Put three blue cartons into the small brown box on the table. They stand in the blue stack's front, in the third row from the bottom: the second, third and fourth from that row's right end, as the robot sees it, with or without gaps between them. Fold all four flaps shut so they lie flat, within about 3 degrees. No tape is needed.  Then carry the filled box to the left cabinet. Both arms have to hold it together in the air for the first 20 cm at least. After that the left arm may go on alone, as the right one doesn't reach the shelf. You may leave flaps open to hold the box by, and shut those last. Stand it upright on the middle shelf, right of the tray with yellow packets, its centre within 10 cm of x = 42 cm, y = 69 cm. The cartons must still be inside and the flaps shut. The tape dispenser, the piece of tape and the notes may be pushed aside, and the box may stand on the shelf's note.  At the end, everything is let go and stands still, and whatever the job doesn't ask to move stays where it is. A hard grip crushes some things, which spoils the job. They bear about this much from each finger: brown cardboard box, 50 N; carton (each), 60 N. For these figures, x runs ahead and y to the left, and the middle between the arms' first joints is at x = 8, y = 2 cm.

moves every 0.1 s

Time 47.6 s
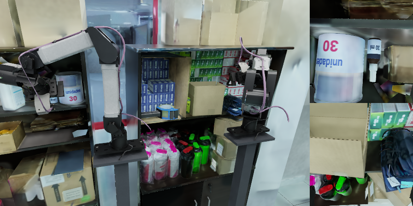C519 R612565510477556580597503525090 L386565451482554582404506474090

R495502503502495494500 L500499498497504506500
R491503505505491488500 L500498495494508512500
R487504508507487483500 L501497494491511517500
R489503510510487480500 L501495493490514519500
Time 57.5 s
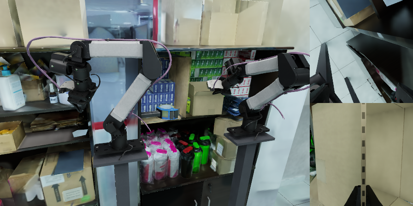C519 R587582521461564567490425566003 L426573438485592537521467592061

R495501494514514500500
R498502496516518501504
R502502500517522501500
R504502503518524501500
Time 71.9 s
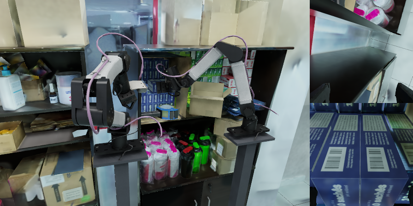C519 R516578538475529592596497527086 L470576457509584554545545423061

R498496502
R498496502
R498497502
R499497502
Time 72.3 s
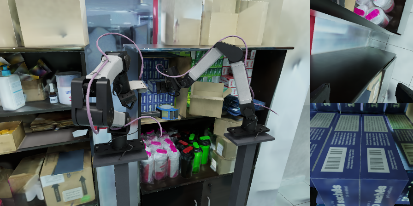C519 R515578538475528592596496528086 L470576457509584554545545423061

R499497502
R499497502
R500497502
R500497502
R500497502
R500497502
R500497502
R500497502
R500497502501501502495
R500497502501501502495
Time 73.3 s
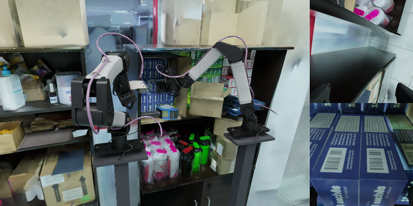C519 R515578538474528592596496528084 L470576457509584554545545423061

R500497502501501502490
R500497501501501501490
R500497501500501501490
R501497502500501501490
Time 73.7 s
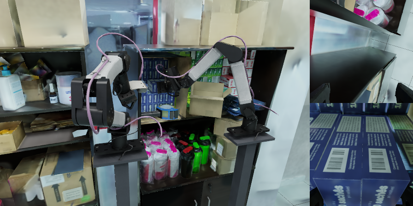C519 R515578538473528592596497529071 L470576457509584554545545423061

R502497503500501501490
R503497503501502501493
R503498503501502501494
R503498503501502500495
R503498502500502500495
R503498502500502500505
R503498502
R502493501502501501500
R501487500504501502500
R501488500504501502500
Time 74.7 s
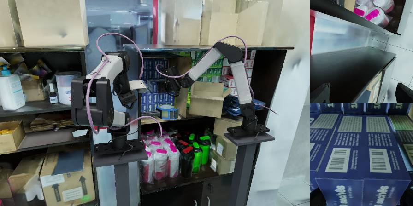C519 R514578538473528592596497529068 L470576457509584554545545423061

R501488500504501502500
R503489494504502502500
R504489488503502502500
R505490485503502502500
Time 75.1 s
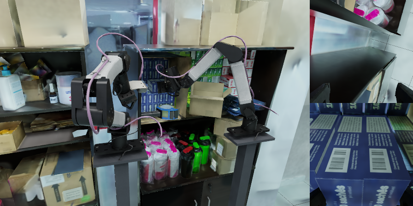C519 R515577538474527593596496528068 L470576457509584554545545423061

R505491482503501502500
R505491479502500502500
R505492479
R505495479
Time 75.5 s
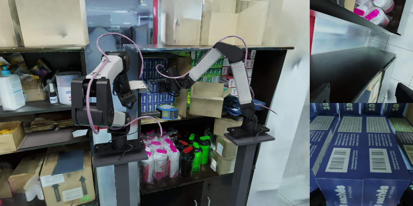C519 R516577537476526594597496526068 L470576457509584554545545423061

R504499480499499501500
R504502480498499500500
R503501482
R503501483
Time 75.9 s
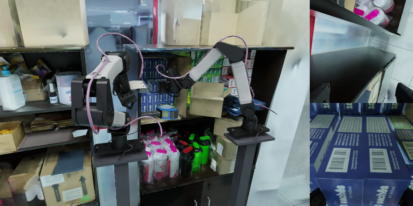C519 R516577536476526594597497526068 L470576457509584554545545423061

R503500483
R503499484
R503499484
R503499484
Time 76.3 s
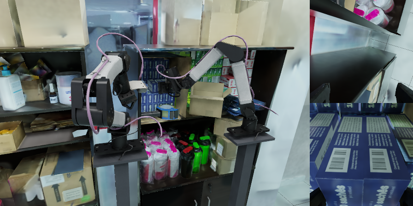C519 R516577535476527593597497526068 L470576457509584554545545423061

R503499486
R501499491
R501500497
hold
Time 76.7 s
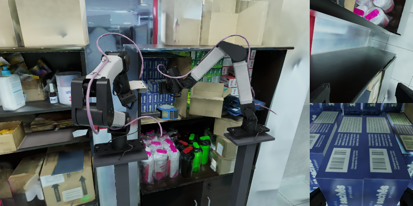C519 R517577532475527593596497527068 L470576457509584554545545423061

hold
hold
hold
hold
R499500500500500501515
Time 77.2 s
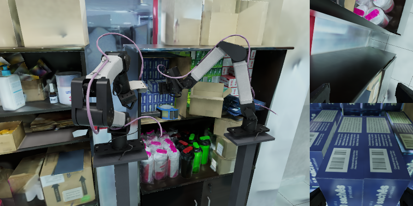C519 R517577532475527593596496526070 L470576456509584554545545423061

R499500500500500501515
R499500500500500501510
hold
R499503500
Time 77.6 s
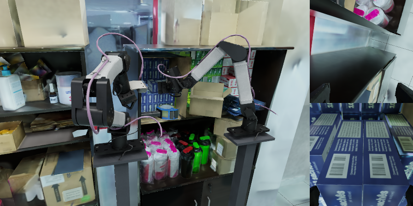C519 R517576532476526593597498526081 L470576456509584554545545423061

R499503500
R498503505497499498500
R497503509495499498500
R495502511494499497500
R494501509495499498500
R495504509495499497500
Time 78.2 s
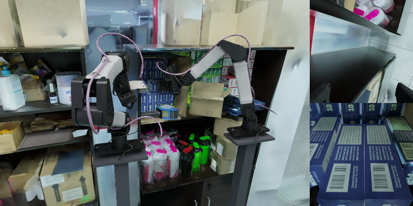C519 R516575534476529593597499526081 L470576456509584554545545423061

R496508508494498496500
R495508510493498496500
R495507511493498496500
R495509509494498496500
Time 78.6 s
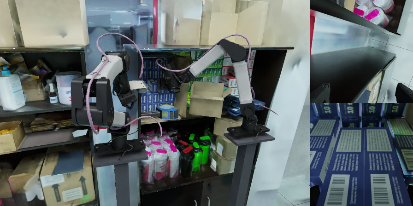C519 R516574537476532592597500526081 L470576456509584554545545423061

R496511505495498496500
R497513503496498496500
R497513502496498496500
R497511503497499496500
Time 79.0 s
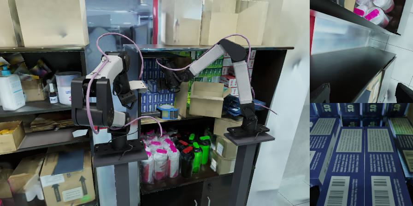C519 R515574537475534591596499526081 L470576456509584554545545423061

R497511503497499497500
R496510503497499497500
R497510503498499497500
R498509502498499497500
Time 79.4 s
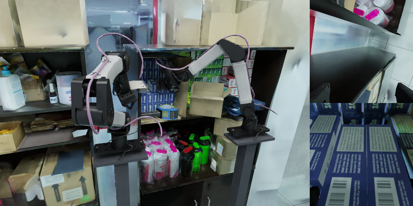C519 R515576537476536590596498527081 L470576456509584554545545423061

R500506500
hold
hold
hold
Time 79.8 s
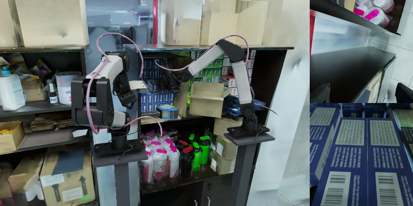C519 R515577537476538589596497528081 L470576456509584554545545423061

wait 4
R500499500501500501494
R500499500501500501494
R500499500501500501488
R500499500500500501488
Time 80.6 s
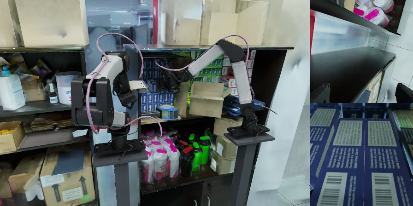C519 R515577537475538589596497528071 L470576456509584554545545423061

R500499500500500500488
R500499500500500500491
R500500500500500500492
R500499500500500500494
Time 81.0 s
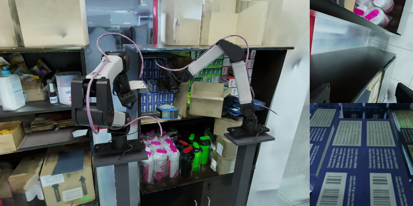C519 R515577537475537589596497528068 L470576456509584554545545423061

R500499500500500500494
R500499500500500500504
hold
R500494500503500501500
R500488500506500502500
R500488500506500502500
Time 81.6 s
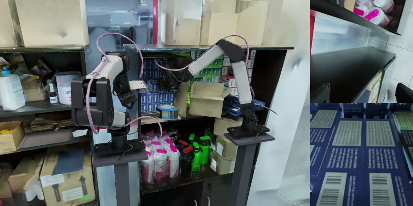C519 R514576538475536590596497528068 L470576456509584554545545423061

R501490500505501502500
R505490489504501502500
R508490477503502503500
R513489468503502503500
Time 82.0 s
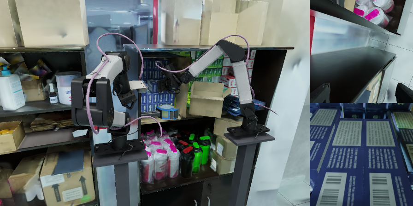C519 R515577535475535590596496529068 L470576456509584554545545423061

R515487461503502502500
R516486462503503503500
R518485464502504503500
R521483463499498503500
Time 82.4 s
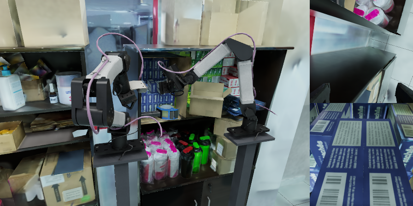C519 R517575523473535590595495531068 L470576456509584554545545423061

R525482461497492501500
R523482469496491501500
R522483469495488501500
R521488466493485500500
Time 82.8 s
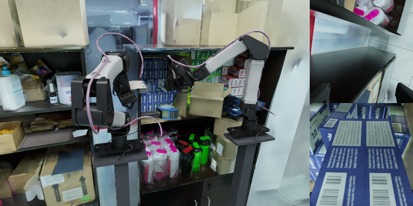C519 R524569513464537585592498540068 L470576456509584554545545423061

R522495465493484498500
R524494464493482498500
R527494465493482499500
R527496468493482498500
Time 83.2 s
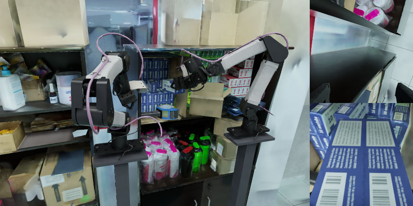C519 R532566503450543576584502554068 L470576456509584554545545423061

R530496468493481498500
R531498469493480497500
R530502471494481497500
R533503472494480497500
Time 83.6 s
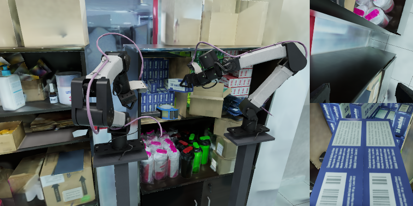C519 R541563494437546563573508568068 L470576456509584554545545423061

R535505473493479497500
R533507477494481497500
R535507477495480497500
R535509474495478497500
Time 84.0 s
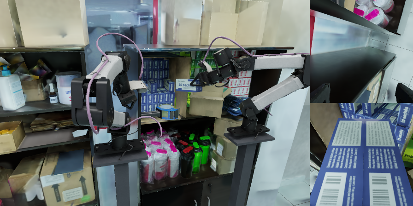C519 R553561489427548550562513578068 L470576456509584554545545423061

R530511476496479497500
R531511478498482499500
R531511480499483500500
R533514490501489500500
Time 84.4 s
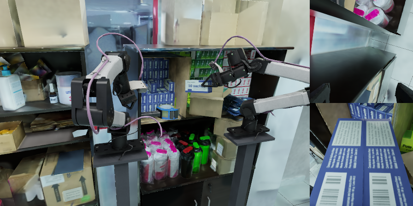C519 R565562488423547543555515582068 L470576456509584554545545423061

R530511498503494500500
R522512506504496499500
R516512513504497498500
R506508507504495499500
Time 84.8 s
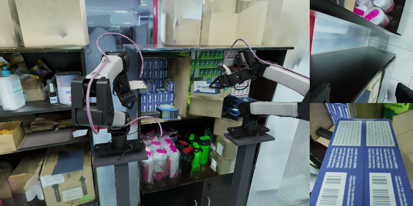C519 R577565495430547554565511575068 L470576456509584554545545423061

R501506511503492500500
R500505517503492502500
R504504524502495502500
R504503529504492504500
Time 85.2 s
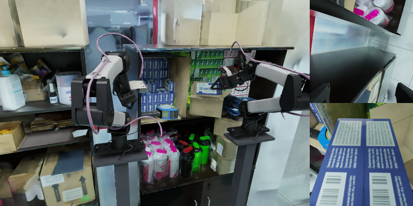C519 R582569503433551554568513572068 L470576456509584554545545423061

R501500529507486506500
R499497528508485508500
R500495531512483506500
R498490530517481505500
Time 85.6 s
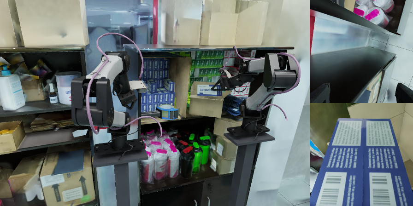C519 R585574513428550549563517576068 L470576456509584554545545423061

R498486530519481505500
R499482528520483504500
R497480523519484503500
R496479518518486503500
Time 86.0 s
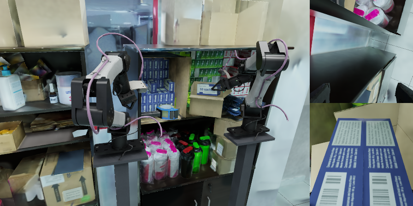C519 R588575523423546545554509584068 L470576456509584554545545423061

R495481514515488503500
R495485509512489503500
R495486507510490504500
R495486506508491504500
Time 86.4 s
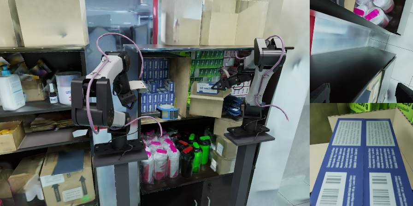C519 R588574528421544544549501587068 L470576456509584554545545423061

R495486505507492504500
R495486505507493505500
R495487504506493505500
R495488501505494505500
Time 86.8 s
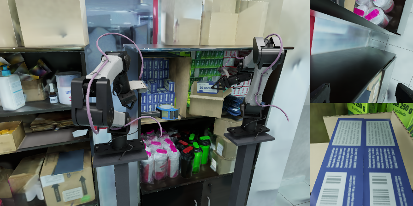C519 R589574531421543543546497589068 L470576456509584554545545423061

R494487499504494506500
R494487497503495506500
R494487496503495506500
R494487496502495506500
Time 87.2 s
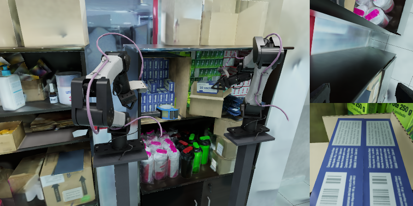C519 R589574531420543543545495589068 L470576456509584554545545423061

R494487496502495506500
R494489496501496506500
R495494495500497505500
R497498496499498503500
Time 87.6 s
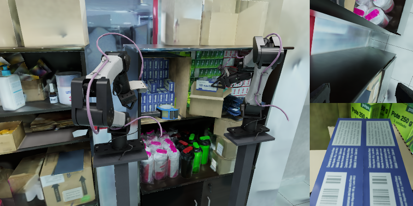C519 R588570531417538541542494590068 L470576456509584554545545423061

R498500497
R499501498
hold
hold
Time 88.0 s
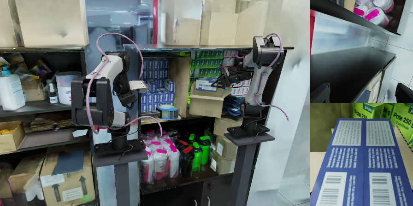C519 R587570530416537540542496591068 L470576456509584554545545423061

hold
R498512504499497497500
R495523508498494495500
R494533509496492491500
R495536508497492486500
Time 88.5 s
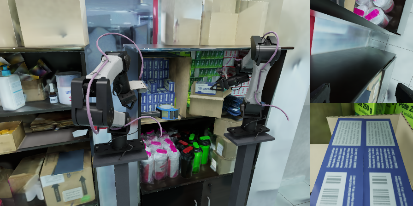C519 R586577532416541534537499593068 L470576456509584554545545423061

R497535507497494482500
R500536507497496478500
R501536507496498477500
R502535507495500478500
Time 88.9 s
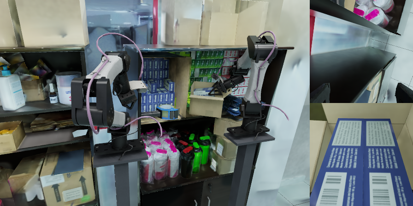C519 R585586534421556527531498595068 L470576456509584554545545423061

R504528505496501482500
R505524505496501485500
R504520505497502487500
R502519505497501488500
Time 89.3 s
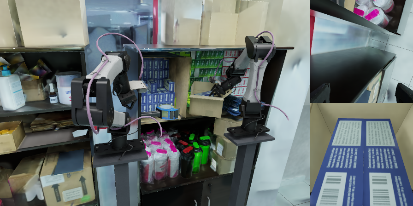C519 R585592535428565524530498595068 L470576456509584554545545423061

R501518503497501489500
R502513503498502492500
R503512504499502494500
R503512504499502496500
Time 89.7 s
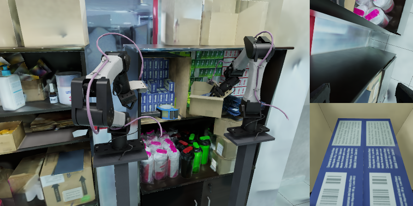C519 R585595535431569523530498595068 L470576456509584554545545423061

R503514504499502496500
R503515503499502496500
R503512502499502497500
R503511500499502497500
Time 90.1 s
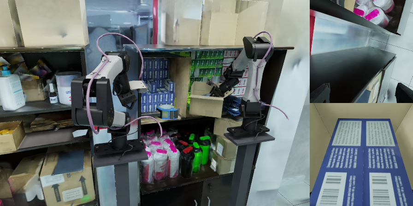C519 R585596537431569523530497595068 L470576456509584554545545423061

R503510499498502497500
R502510498498502497500
R502510497498502497500
R502510497498502497500
